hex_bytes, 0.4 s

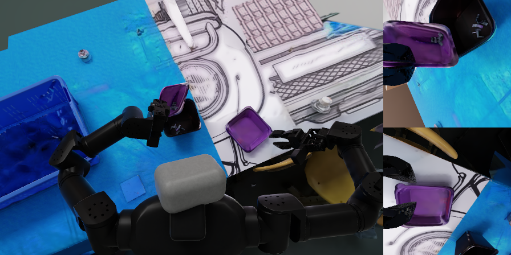R 375 1204 324, -53 82 21, -57 -53 63, 39. L -148 1093 474, -8 75 66, -96 -23 13, 2. Camera 1323, -1 95 31, 100 1 0

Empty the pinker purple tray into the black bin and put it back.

8008008008008008008FF81C77C75C86244FAC1FFF
